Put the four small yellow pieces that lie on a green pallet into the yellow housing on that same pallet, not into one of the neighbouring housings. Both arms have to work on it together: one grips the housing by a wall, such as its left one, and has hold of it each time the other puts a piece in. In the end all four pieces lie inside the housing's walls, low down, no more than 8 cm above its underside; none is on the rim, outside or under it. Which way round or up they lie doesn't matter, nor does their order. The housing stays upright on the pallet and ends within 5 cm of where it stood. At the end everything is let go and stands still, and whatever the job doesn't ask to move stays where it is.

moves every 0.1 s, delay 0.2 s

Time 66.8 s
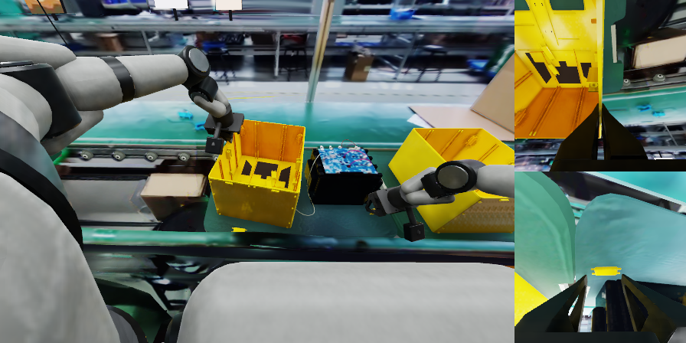C546 R592628337492593535402500478054e617524262 L478594378507596529403500522003e437520297

R500503501500500500472
R500502501500500500472
R500502500500500500484
R500502499500500500495
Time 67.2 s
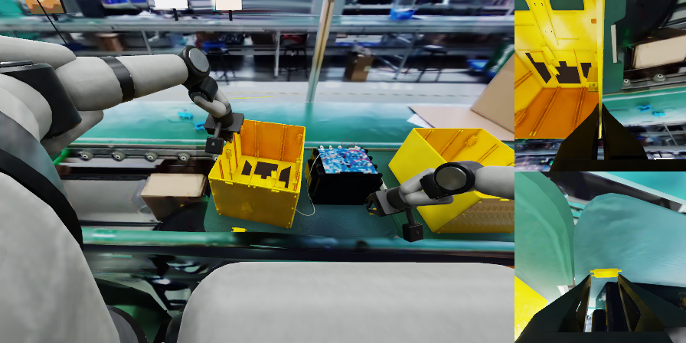C546 R592629338492593535402500478038e617525263 L478594378507596529403500522003e437520297

R500502499500500500495
R500501499500500500495
R500501499500500500505
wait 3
R496491499
R492482497
R481474492499502500500
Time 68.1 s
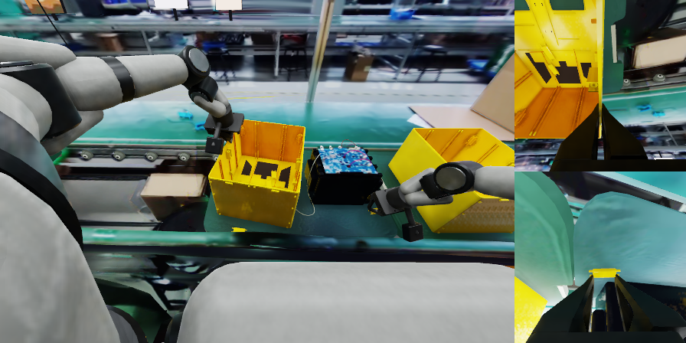C546 R591629338492593535402500478032e617524263 L478594378507596529403500522003e437520297

R475469491499505499500
R466465490498510499500
R464463490497515499500
R464463493497517499500
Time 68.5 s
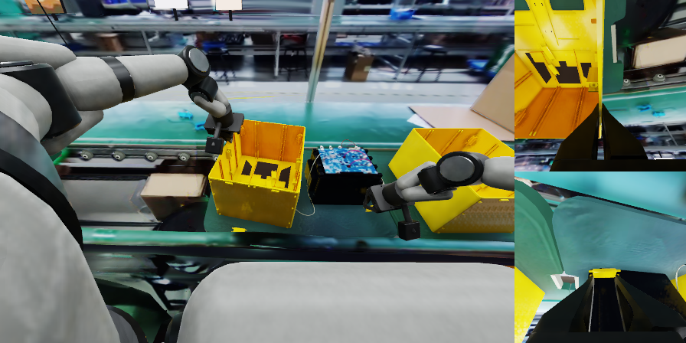C546 R582619334493594534401498483032e616519260 L478594378507596529403500522003e437520297

R466465496497518499500
R467469499497519499500
R466471500496518500500
R467474500496518500500
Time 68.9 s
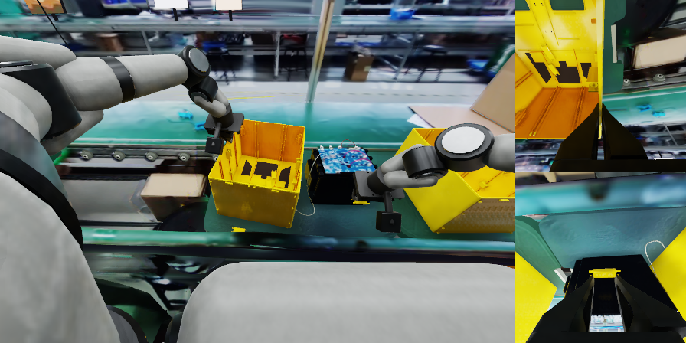C546 R568606332502595530400499509032e615514258 L478594378507596529403500522003e437520297

R469474502496518500500
R469475504497517501500
R469476505497517501500e489495521
R469479504496517501500e486494523
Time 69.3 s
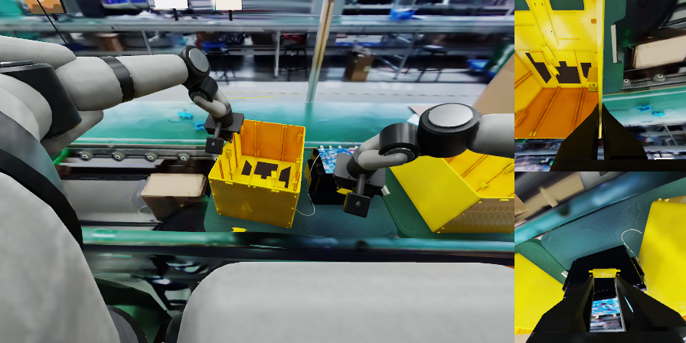C546 R556596333508597523407499537032e613514264 L478594378507596529403500522003e437520297

R471478507497517501500
R473480509497518502500
R472483507496518502500
R472487507496518502500
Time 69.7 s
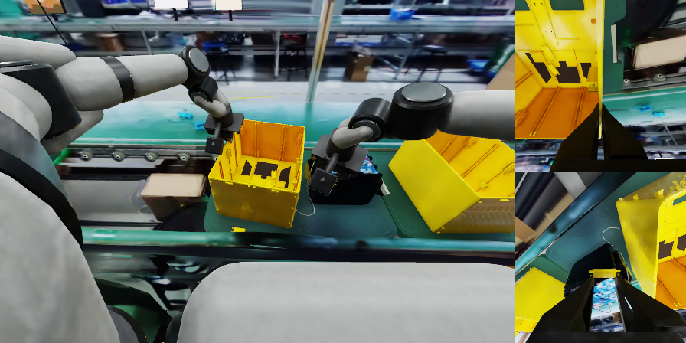C546 R544587335511598516420499560032e609513273 L478594378507596529403500522003e437520297

R470488507497517502500e475492527
R471492507497517502500e472490526
R471492509498517502500
R470497509498517504500
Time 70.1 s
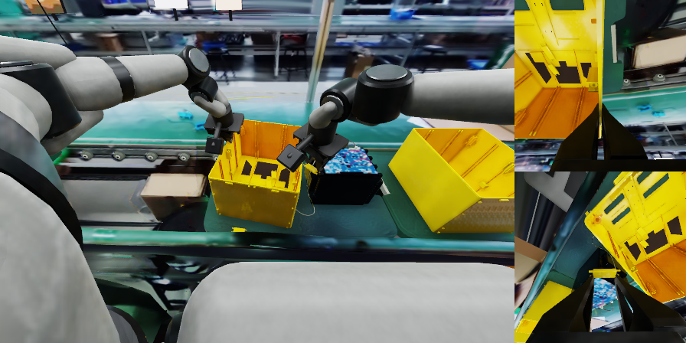C546 R534583339511599509440500580032e601514284 L478594378507596529403500522003e437520297

R471503506497518504500
R473511504496518503500e471505523
R474516504496517503500e471508522
R478525506498516503500
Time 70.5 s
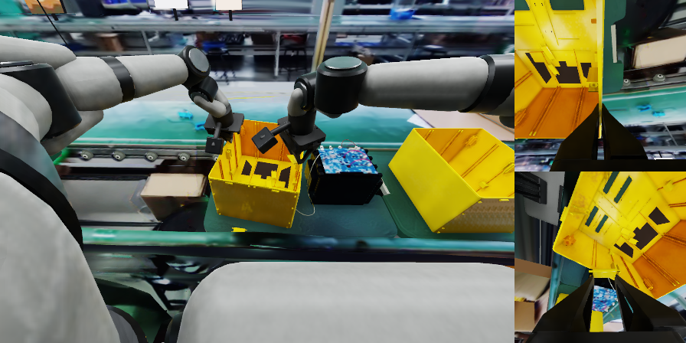C546 R523582344508600505464498593032e591516294 L478594378507596529403500522003e437520297

R480529505499515504500
R487526501498511503500
R491528499498508503500
R492533501499509502500
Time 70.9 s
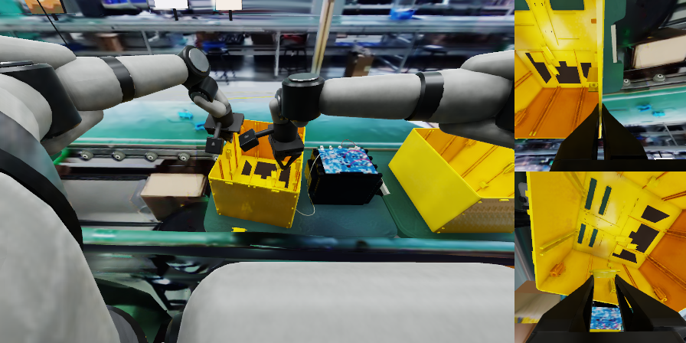C546 R516591347504600502487498599032e582523301 L478594378507596529403500522003e437520297

R492537502499510502500
R494525499499505502500
R495524498499502501500
R496529501500503501500e494518502
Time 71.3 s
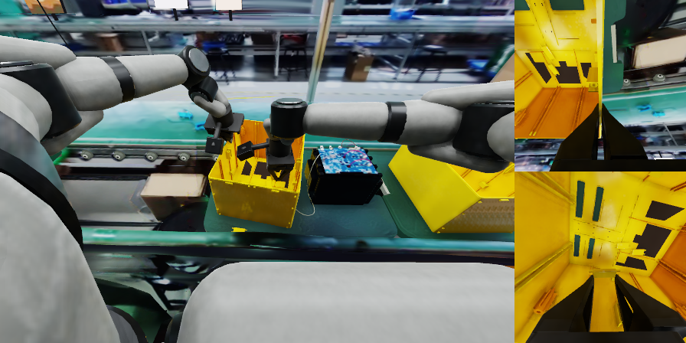C546 R513604347502600500499500600033e579533304 L478594378507596529403500522003e437520297

R496534501500503501500
R498526496
R498520497
R498519499
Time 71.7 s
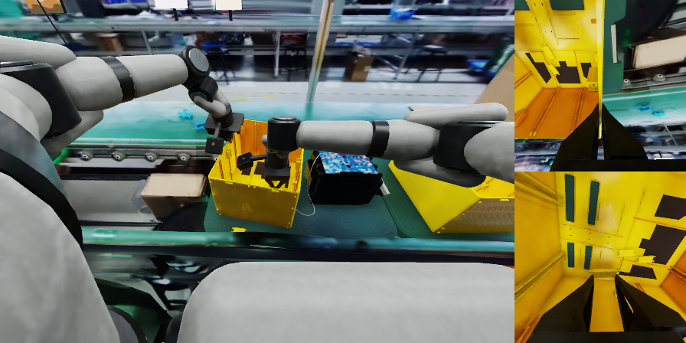C546 R513614348500600501504499600032e577541305 L478594378507596529403500522003e437520297

R499518500
R499516497
R499512499
R498510500
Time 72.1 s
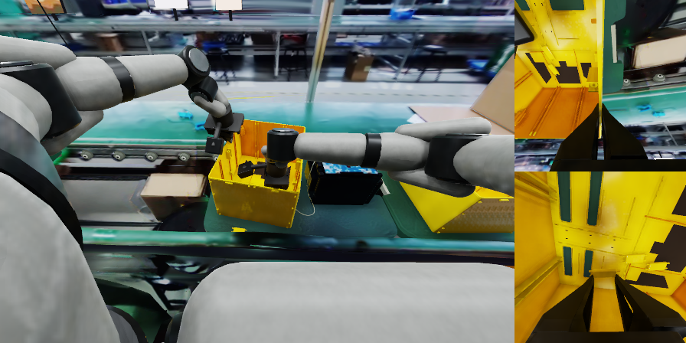C546 R513621348500600500504500600033e576546304 L478594378507596529403500522003e437520297

R499509500
R499507499
R499506500
R499506500
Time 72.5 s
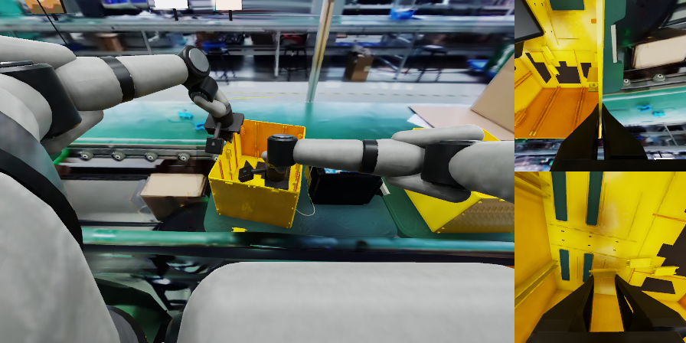C546 R513625347500600500504500600033e576548304 L478594378507596529403500522003e437520297

R499506500
R499506499
R499504500500500500515
R499502500500500500515
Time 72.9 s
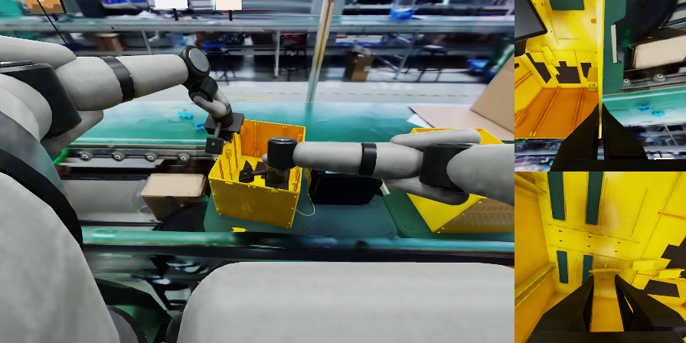C546 R513627347500600500504500600032e576549303 L478594378507596529403500522003e437520297

R499500501500499500511e498495502
Re499495501
hold
R498499501
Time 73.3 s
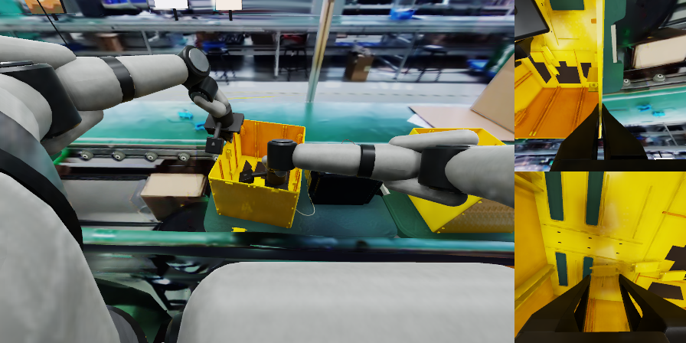C546 R513628347500600500504500600046e576550303 L478594378507596529403500522003e437520297

R498499500
hold
hold
hold
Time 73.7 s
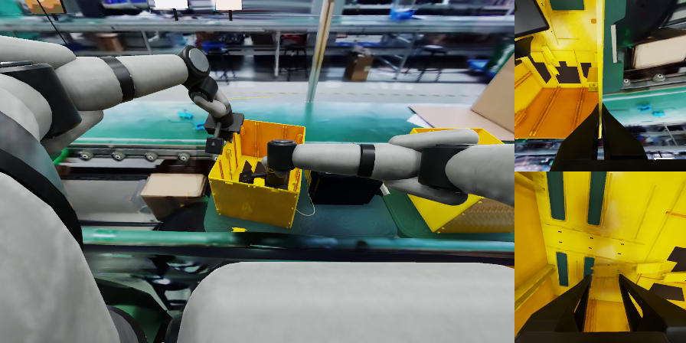C546 R513628347501600500504500600046e576549304 L478594378507596529403500522003e437520297

hold
R499486499
R499470500
R499452498501499500507
R502444498501497499507
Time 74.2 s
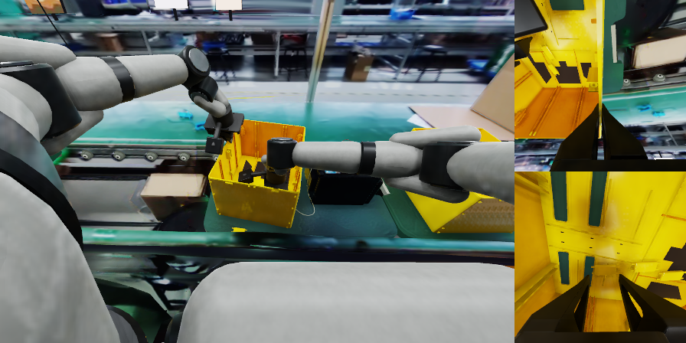C546 R512625347500600500503500600046e576546304 L478594378507596529403500522003e437520297

R505442495500493498505
R506443494500491497500
R504448489501486497500
R501453485501482496500
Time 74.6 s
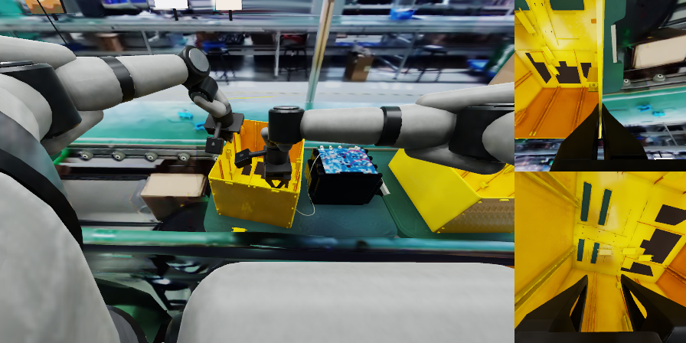C546 R512603345501600500496500600052e578531304 L478594378507596529403500522003e437520297

R498464481500481495500
R495472482501482496500
R492482480501481496500
R491488479501481496500
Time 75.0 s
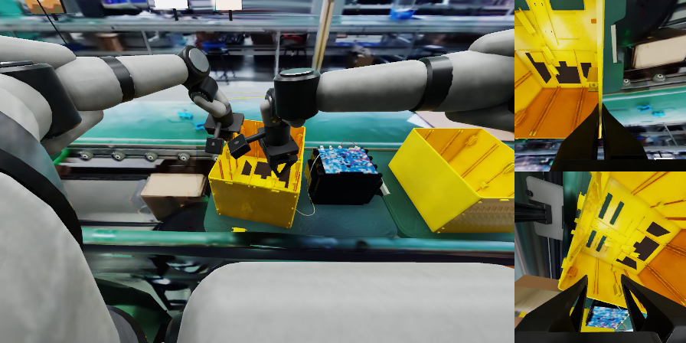C546 R510585339506600503471499596052e580515300 L478594378507596529403500522003e437520297

R490493479502481496500
R489496478503481496500e494484494
R489500478502481496500e493486495
R486500479503481497500
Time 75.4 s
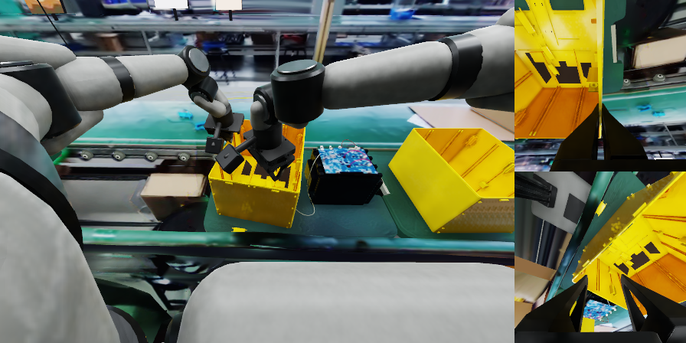C546 R506581331510599506446500584052e579508297 L478594378507596529403500522003e437520297

R484503480504480498500
R485506481504480498500
R485511484504480498500
R485515486504480498500
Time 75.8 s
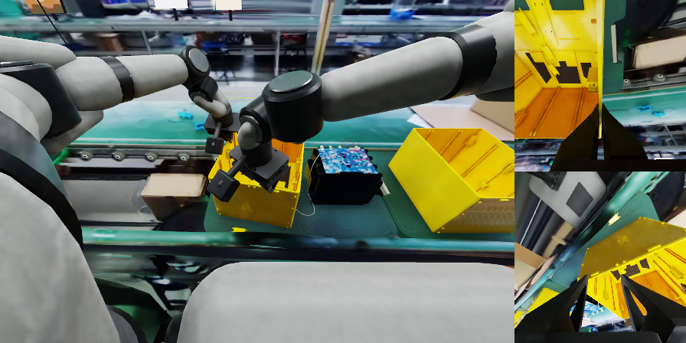C546 R501582322512599512425501566052e577504296 L478594378507596529403500522003e437520297

R485522490504480499500
R486526493504480499500
R487531497503481499500
R487533501503483500500
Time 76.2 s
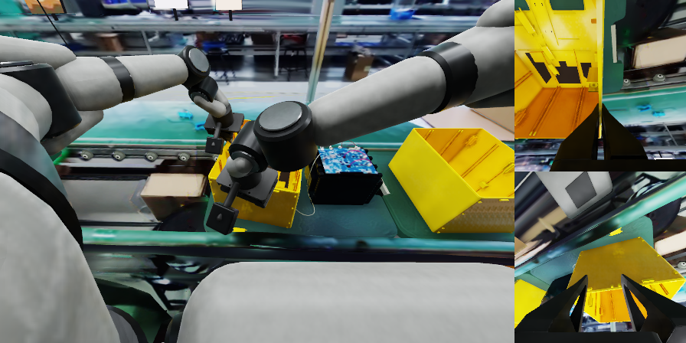C546 R496589316511597520409501542052e573505298 L478594378507596529403500522003e437520297

R490525501502488501500
R491526501502490501500
R489531505503489501500
R490536503502489500500
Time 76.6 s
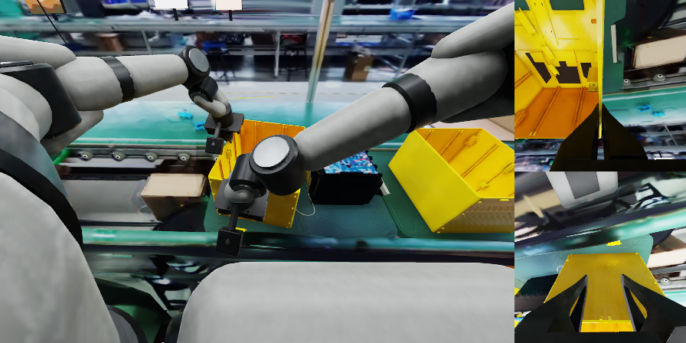C546 R492600316507596526402501522052e568509300 L478594378507596529403500522003e437520297

R492522500501493500500
R492518501501497501500
R493520503
R495522502500498501500
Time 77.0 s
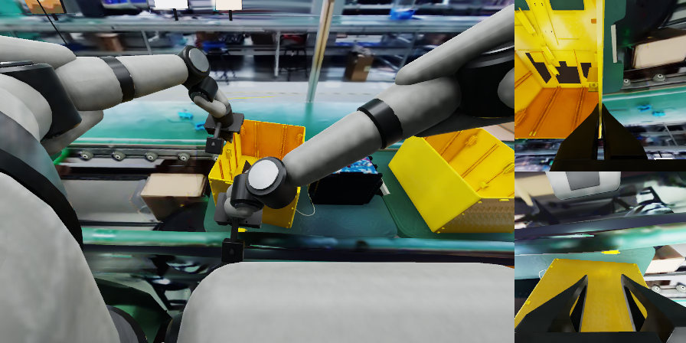C546 R489611318504596529401501511052e563514303 L478594378507596529403500522003e437520297

R494517502
R494512503
R496510501
R497509501
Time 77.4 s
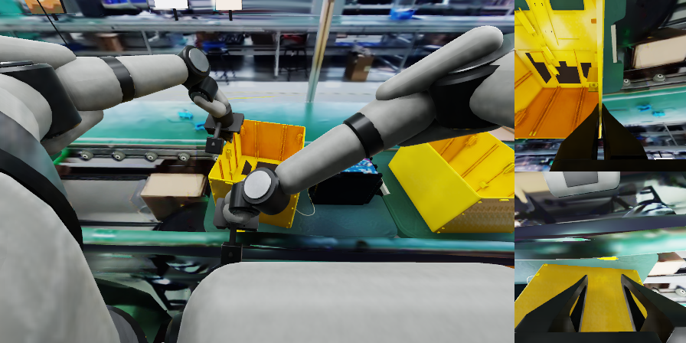C546 R487618319504596529400501509052e560519305 L478594378507596529403500522003e437520297

R497508502
R497507502
R498507502
R498507501
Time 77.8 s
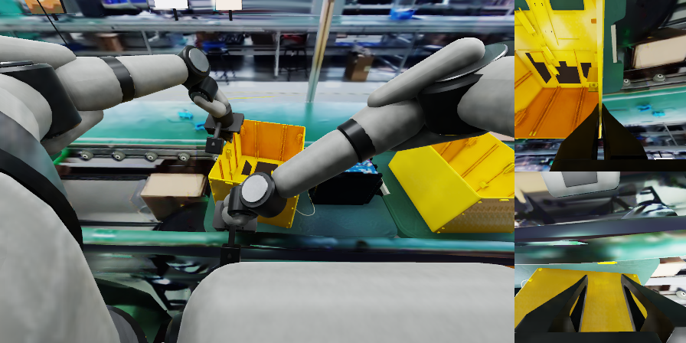C546 R487621319503596529400501509052e559521306 L478594378507596529403500522003e437520297

R497506501
R498505501
R499503501
R499502501
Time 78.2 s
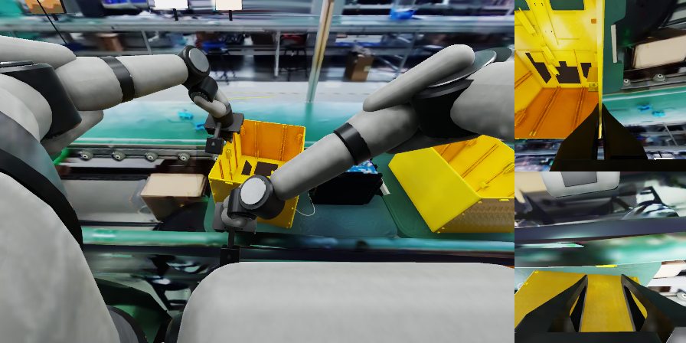C546 R486623319503596529400501509052e558522306 L478594378507596529403500522003e437520297

R499502501
R499502501
R499502502
hold
hold
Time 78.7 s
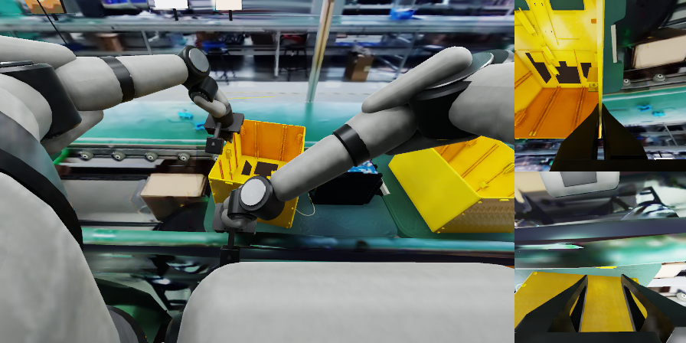C546 R486623319503596529400501508052e558523306 L478594378507596529403500522003e437520297

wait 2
R500502501499499500500
R500504501
R500505502498499500500
R499504501
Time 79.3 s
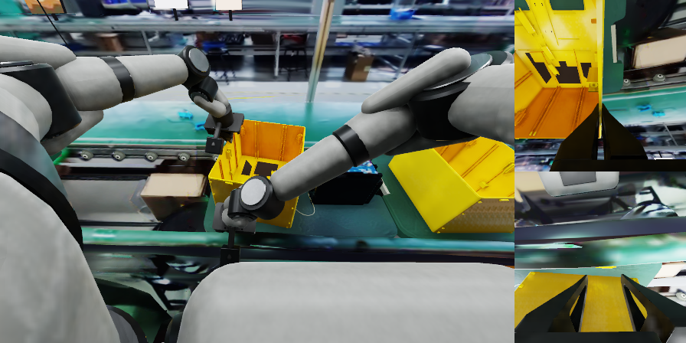C546 R486624320503596529400500508052e558523306 L478594378507596529403500522003e437520297

R499504501498499500500
R499505501497498500500
R499505501497498500500
R499504501
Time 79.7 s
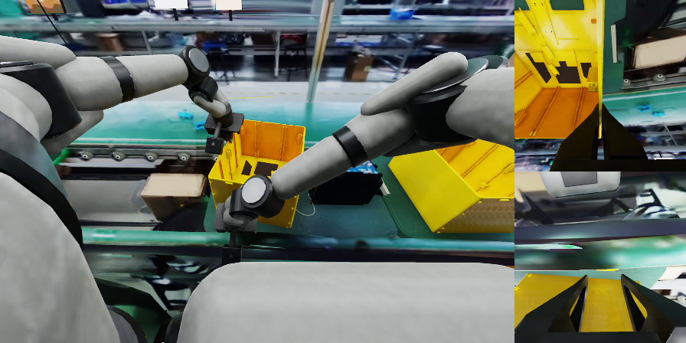C546 R486626321503596527400501506052e558524306 L478594378507596529403500522003e437520297

R499504500
R498505499
R499505498
R499504498
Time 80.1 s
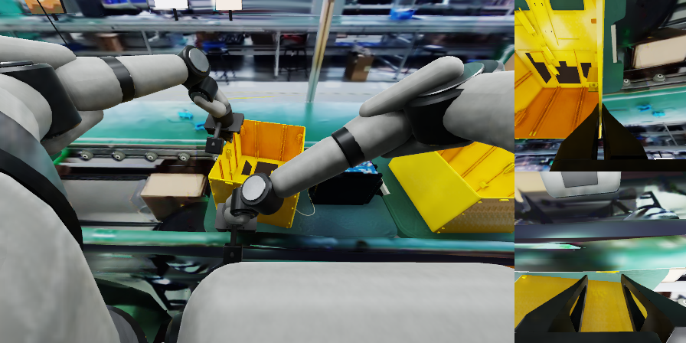C546 R486627322502597526400501505052e558525307 L478594378507596529403500522003e437520297

R500504499
R500504500
R500504500
R500504500
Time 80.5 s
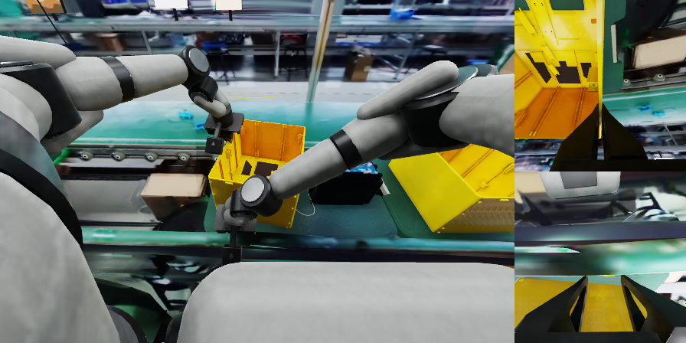C546 R486628321502597525400501505052e558527307 L478594378507596529403500522003e437520297

R500504500
R500504500
R500504500
R500500500
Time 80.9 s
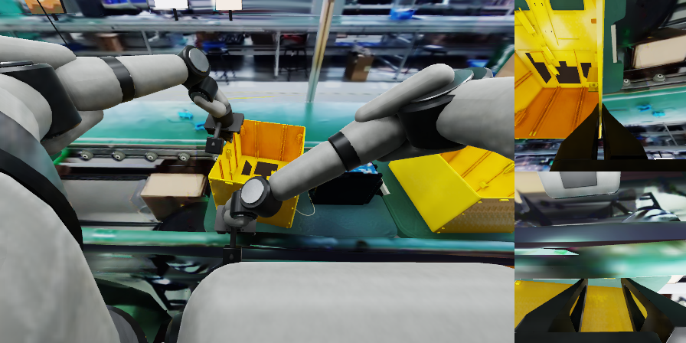C546 R486630321502597525400501505052e558527307 L478594378507596529403500522003e437520297

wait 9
R500501500500500500474
R500501499500500500474
R500501500500500500485
R500501500500500500494
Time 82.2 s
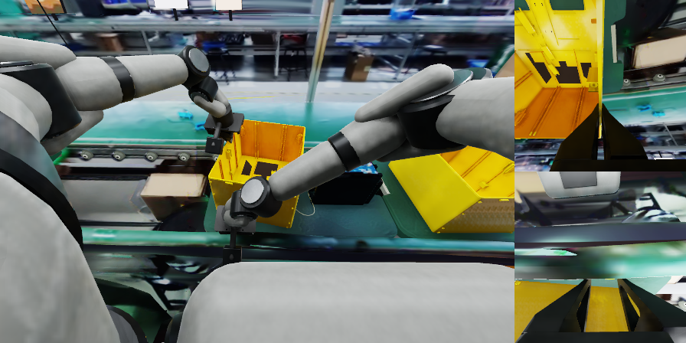C546 R485630321502597525400501505037e558527307 L478594378507596529403500522003e437520297

R500501500500500500494
R500501500500500500494
R500501500500500500504
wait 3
R501488501504500500500
R501475502507500500500
R502461498505500499500
R505454497
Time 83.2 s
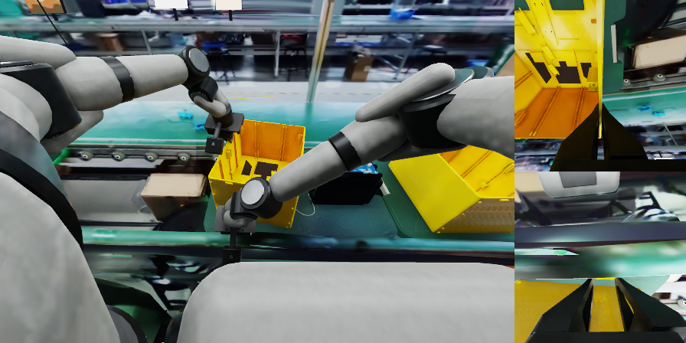C546 R485628321501596527400500505033e558526306 L478594378507596529403500522003e437520297

R508448497500500499500
R511447495
R512445497500498499500
R512443499499497499500
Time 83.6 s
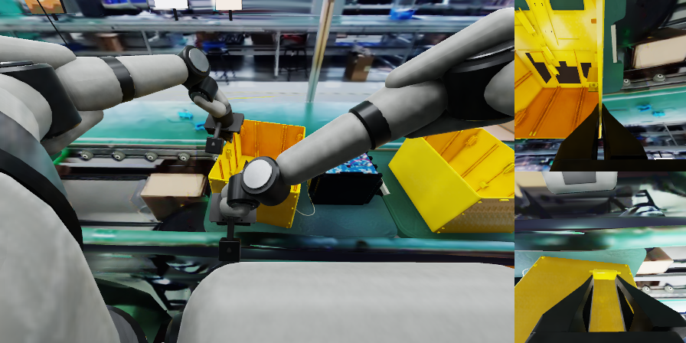C546 R486609319500596530400499503033e563513303 L478594378507596529403500522003e437520297

R516450507499498498500
R517457515500498498500
R518474523499497498500
R518485529498497499500
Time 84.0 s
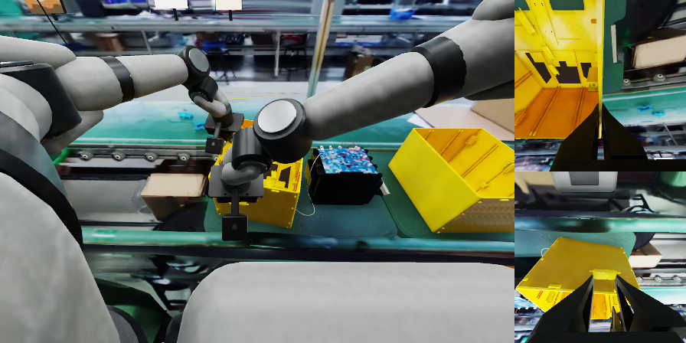C546 R489588320498596528400499498033e572501296 L478594378507596529403500522003e437520297

R516492529
R515499528499499499500
R513504529499497499500
R513506534499498500500
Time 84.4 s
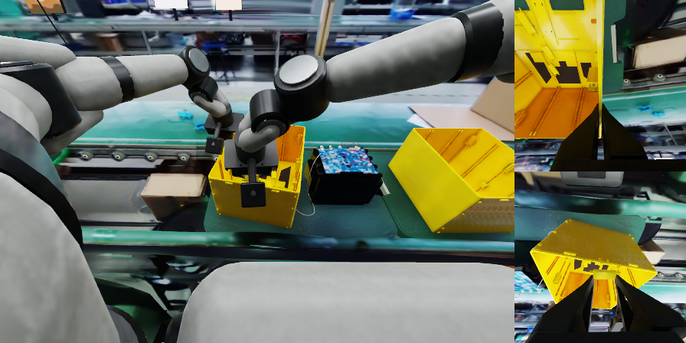C546 R496582331499596527400501494033e577500293 L478594378507596529403500522003e437520297

R507503520
R506507519499498501500
R506510524499496501500
R512513533499498500500
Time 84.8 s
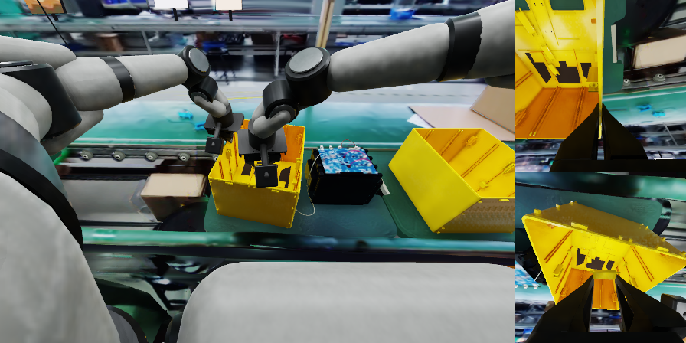C546 R501584341499597525400501491033e578503295 L478594378507596529403500522003e437520297

R507509520
R503511517500498501500
R503515522500496501500
R509520530499498500500
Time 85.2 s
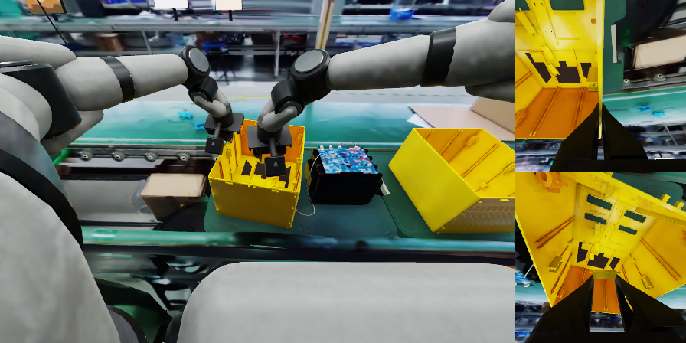C546 R505589352498597524401501488033e577508298 L478594378507596529403500522003e437520297

R505513518
R499517512499498500500
R496524513499496501500
R500531519
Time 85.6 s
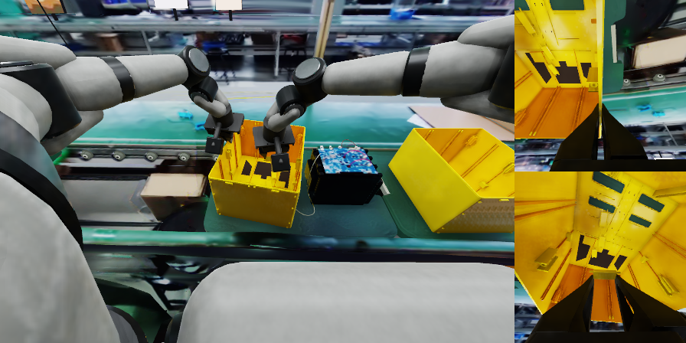C546 R508595361498597523401501486033e574514302 L478594378507596529403500522003e437520297

R501521509
R497522505499498500500
R493527506
R494532508
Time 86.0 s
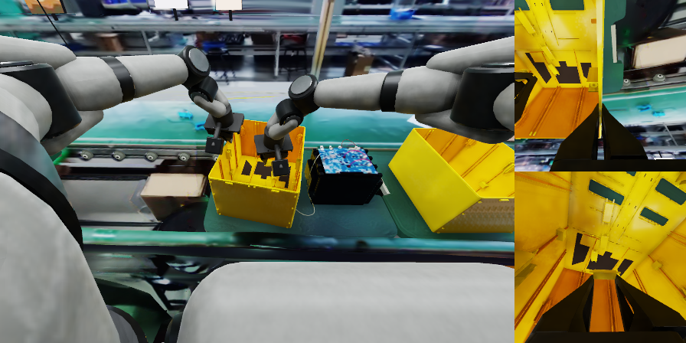C546 R509606366497598522401501483033e571522305 L478594378507596529403500522003e437520297

R497525502
R498519501
R499518502
R500518502
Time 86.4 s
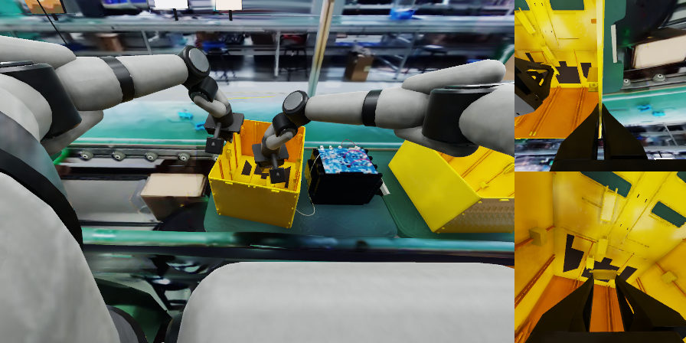C546 R508616368497598522402501482033e567529307 L478594378507596529403500522003e437520297

R499516501
R499511501
R499508502
R499507502
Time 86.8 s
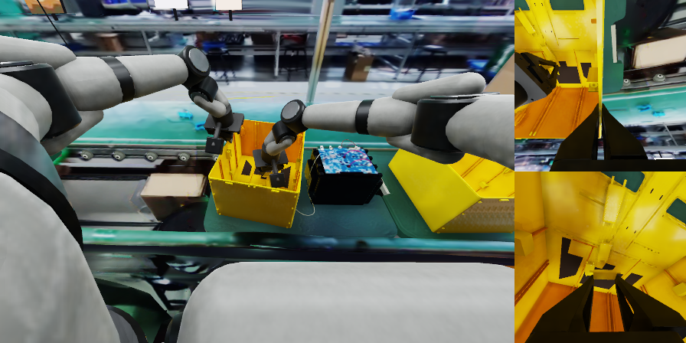C546 R508622369497598522402501481033e565532308 L478594378507596529403500522003e437520297

R500506502
R499505502
R500505502
R499505502
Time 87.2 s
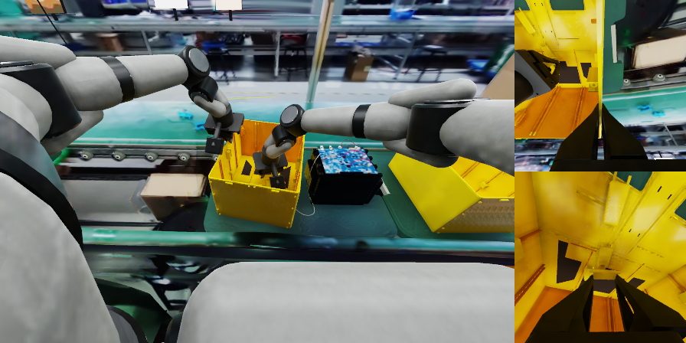C546 R508625370497598522402501481033e564534308 L478594378507596529403500522003e437520297

R499505502
R499503502
R499501502500500500515
R499499502500500500515
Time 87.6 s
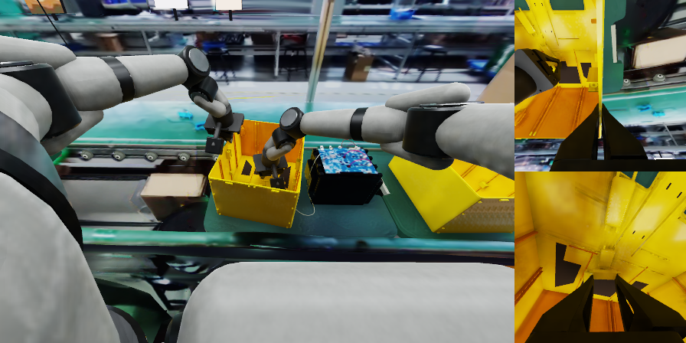C546 R508627370497598522402501481033e564535308 L478594378507596529403500522003e437520297

R499499501500500500511e503504500
Re504504500
hold
R502500500
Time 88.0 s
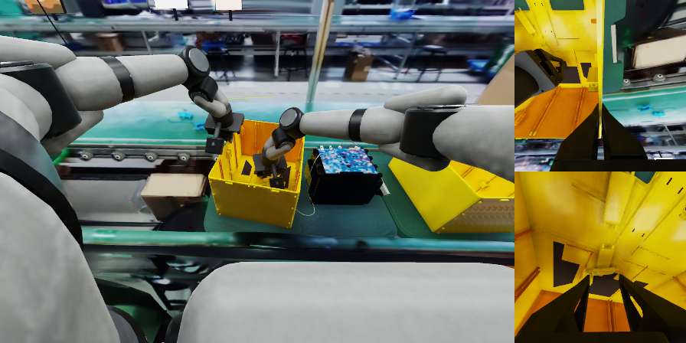C546 R508627370496598521402500481046e564536308 L478594378507596529403500522003e437520297

hold
hold
hold
hold
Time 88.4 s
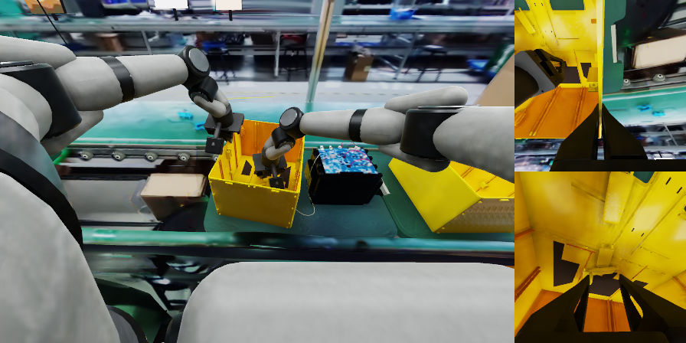C546 R508627370496598522402500481046e564536308 L478594378507596529403500522003e437520297

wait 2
R499487500 L500500500500500500533
R499473500 L500500500500500500533
R499464500 L500500500500500500524
R499459503 L500500500500500500506
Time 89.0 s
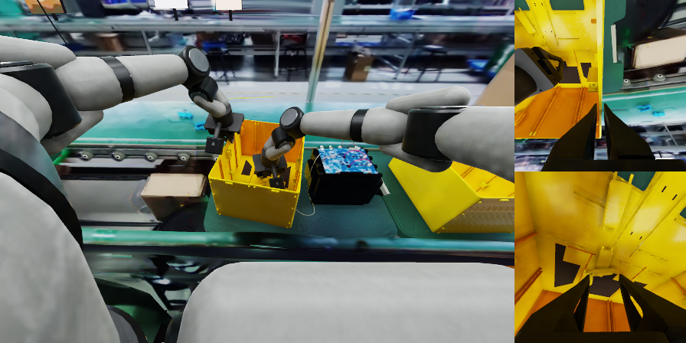C546 R508625369497598520402501481046e565535308 L478594378507596529403500522020e437520297

R500462501
R503463500 L500497500
R505462499 L500495500
R507461499 L499492500
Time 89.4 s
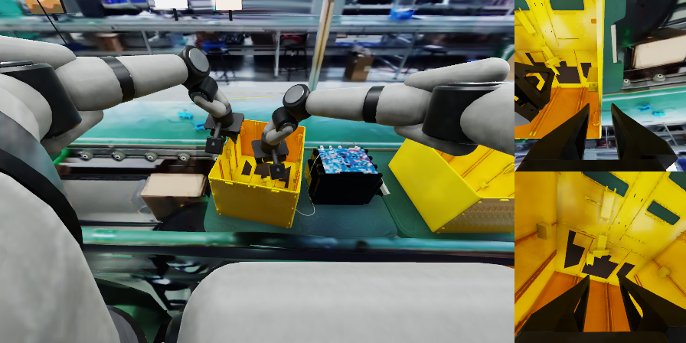C546 R507610369497598521402500481046e568527307 L478594378507596528403500522035e437520297

R507461498 L499487500
R507462497 L498483500
R509463496 L497481501
R510457496 L495475502
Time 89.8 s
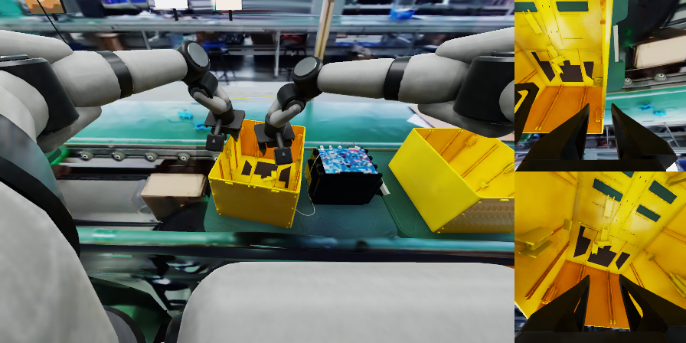C546 R510596367497598521402501481046e571518304 L479591378508596528403502523035e437518297

R511452496 L495470502
R509455497 L496467503
R508464497 L497467503
R504481498 L497481502
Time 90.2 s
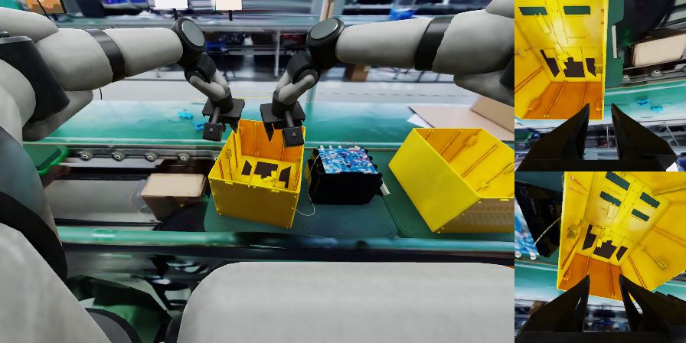C546 R514579365497598521402501481046e574508300 L479581378508596527403501523035e438513296

R501493499 L498492502
hold
R499500499 L498501500
R498500499 L498501500
